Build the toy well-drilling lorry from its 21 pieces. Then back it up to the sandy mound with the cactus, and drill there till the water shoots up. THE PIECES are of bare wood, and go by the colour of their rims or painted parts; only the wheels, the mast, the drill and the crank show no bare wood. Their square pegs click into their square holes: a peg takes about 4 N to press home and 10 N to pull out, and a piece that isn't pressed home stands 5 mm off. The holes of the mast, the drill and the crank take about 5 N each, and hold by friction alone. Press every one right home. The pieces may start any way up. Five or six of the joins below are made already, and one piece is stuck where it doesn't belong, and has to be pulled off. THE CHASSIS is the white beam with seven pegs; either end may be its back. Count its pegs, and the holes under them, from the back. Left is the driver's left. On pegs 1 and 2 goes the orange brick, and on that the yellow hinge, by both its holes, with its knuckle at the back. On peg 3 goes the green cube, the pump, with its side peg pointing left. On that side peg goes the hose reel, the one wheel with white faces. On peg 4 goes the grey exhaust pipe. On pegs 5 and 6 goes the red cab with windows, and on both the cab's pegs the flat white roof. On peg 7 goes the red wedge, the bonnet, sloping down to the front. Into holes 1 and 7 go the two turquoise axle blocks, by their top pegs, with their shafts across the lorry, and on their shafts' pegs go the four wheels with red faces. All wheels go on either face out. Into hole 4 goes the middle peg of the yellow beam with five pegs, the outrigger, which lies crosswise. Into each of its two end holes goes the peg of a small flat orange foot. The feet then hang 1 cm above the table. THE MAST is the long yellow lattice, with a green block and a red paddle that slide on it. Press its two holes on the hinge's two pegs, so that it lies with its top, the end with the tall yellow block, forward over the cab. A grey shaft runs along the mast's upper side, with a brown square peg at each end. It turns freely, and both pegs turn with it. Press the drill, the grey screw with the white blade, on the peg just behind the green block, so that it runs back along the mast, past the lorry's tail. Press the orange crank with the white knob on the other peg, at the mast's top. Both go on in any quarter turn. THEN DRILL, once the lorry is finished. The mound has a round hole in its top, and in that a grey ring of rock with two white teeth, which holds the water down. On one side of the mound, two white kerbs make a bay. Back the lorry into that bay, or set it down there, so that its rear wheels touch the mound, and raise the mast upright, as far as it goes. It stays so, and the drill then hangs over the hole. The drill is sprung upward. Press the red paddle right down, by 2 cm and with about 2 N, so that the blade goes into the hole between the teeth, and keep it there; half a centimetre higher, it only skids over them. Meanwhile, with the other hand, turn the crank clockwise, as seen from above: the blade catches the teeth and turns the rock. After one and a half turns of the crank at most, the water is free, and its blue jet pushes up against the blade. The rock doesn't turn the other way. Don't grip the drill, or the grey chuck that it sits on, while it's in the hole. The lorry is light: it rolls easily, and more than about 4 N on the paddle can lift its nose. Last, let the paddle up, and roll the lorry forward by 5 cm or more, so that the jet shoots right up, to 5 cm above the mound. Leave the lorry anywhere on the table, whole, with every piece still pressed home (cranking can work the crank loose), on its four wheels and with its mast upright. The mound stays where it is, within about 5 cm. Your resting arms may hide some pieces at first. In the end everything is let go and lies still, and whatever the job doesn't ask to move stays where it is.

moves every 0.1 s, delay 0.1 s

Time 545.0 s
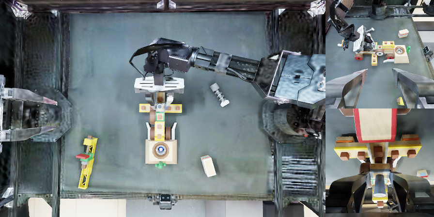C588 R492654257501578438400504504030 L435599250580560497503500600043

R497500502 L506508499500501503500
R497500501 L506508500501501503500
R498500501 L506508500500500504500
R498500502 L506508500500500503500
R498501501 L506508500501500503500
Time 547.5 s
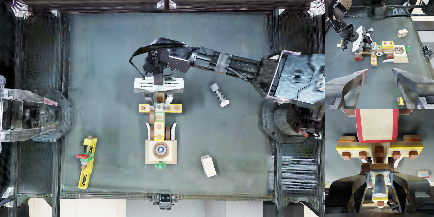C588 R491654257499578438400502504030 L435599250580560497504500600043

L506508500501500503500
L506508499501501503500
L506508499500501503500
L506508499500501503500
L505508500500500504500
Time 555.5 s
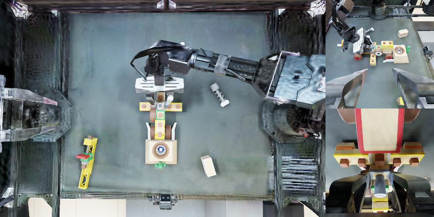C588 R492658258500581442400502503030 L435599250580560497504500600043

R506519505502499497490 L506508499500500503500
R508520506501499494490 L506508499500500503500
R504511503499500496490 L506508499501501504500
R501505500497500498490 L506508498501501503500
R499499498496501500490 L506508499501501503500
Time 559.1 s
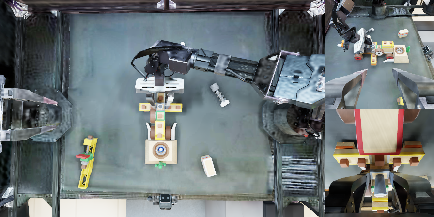C588 R492658257500580440400503503036 L435599250580560497504500600043

R496496499 L506509499500500504500
R498486504 L506507499501501503500
R498474508501500501500 L506508499501501503500
R499456494508501502509 L506508500501500503500
R499440478515503504509 L506507500501500503500
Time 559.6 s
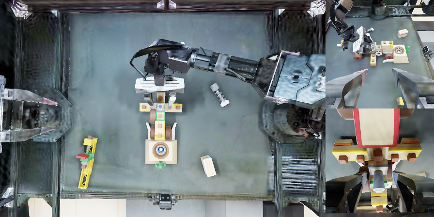C588 R493655258502580440400505503044 L435599250580560497504500600043

R503432458519503508505 L506508499501501504500
R510438443519502510500 L506508499500501504500
R521463438513499510500 L506508500500501503500
R529485436508495508500 L506508501501500503500
R535514443501491503500 L506508501501499503500
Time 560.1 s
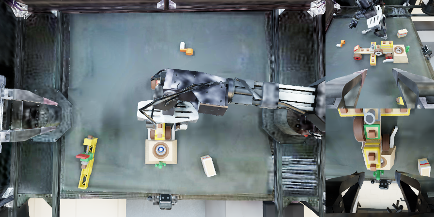C588 R497634238493591460400494505051 L435599250580560497504500600043

R539530447497488500500 L506508499501500503500
R543541454495487497500 L506508498501501504500
R547543456494487496500 L506508499500501504500
R550541460494488496500 L506508499500501503500
R553540463494488496500 L506508501500500503500
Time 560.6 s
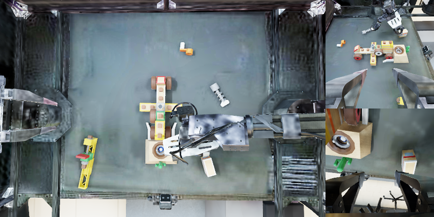C588 R516648216503590456401496487051 L435599249580560497504500600043

R549535471496491497500 L506508500501500503500
R545531476497493497500 L506508500501500503500
R529528484498496498500 L506508499501501504500
R516527489 L506508499501501504500
R506518495 L506508500501500503500
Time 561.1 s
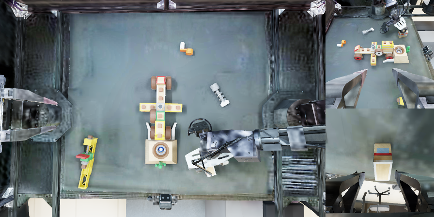C588 R534662205512587452403499475051 L435599250580560497504500600043

R504511497 L506508500500500503500
R502506498 L506508499500500503500
R501506499 L506508499501501503500
R501505499 L506508500501501503500
R501505499 L506508499501501504500
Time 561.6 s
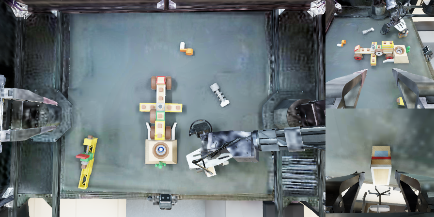C588 R535665204511587452403499475051 L435599250580560497504500600043

R502505499 L506508500500500503500
R501505500 L506509499500500504500
R501505500 L506507500501500503500
R501505499 L506508500501500504500
R501504499 L506508499501501503500
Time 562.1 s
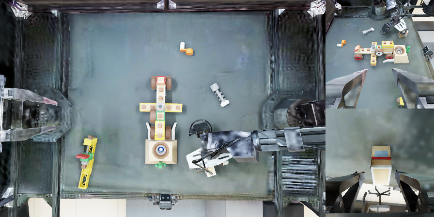C588 R535665204511587452403499475051 L435599250580560497504500600043

R501504499 L506508499500500503500
R502504499 L506508499500500504500
R501504499 L506508499500501504500
R501504499 L506508499501501503500
R501504499 L506508500501500503500
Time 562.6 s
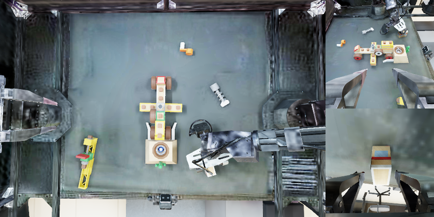C588 R535665204511587452403499475051 L435599250580560497504500600043

R501504499 L506508500501500503500
R501504500 L506508499501501503500
R501505499 L506508499501501503500
R501504500 L506508499500501504500
R502509498 L506508500501501503500
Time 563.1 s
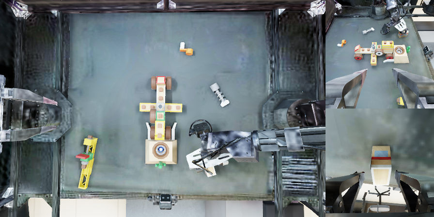C588 R535665204511587452403499475051 L435599250580560497504500600043

R503515497 L506508500500500503500
R503518496 L506508500501500504500
R504519495 L506508500501500503500
R504520495500499497500 L506508499501500503500
R504520495 L506508499500501504500
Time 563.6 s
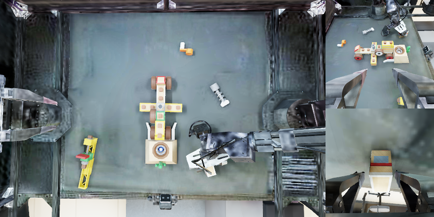C588 R535669202511587451403499475051 L435599250580560497503500600043

R503514497 L506508499501501503500
R502509498 L506509500500500504500
R502505500500500499487 L506508500501500503500
R502503500500500499487 L506508500500500503500
R501502500500500499460 L506508499500500504500
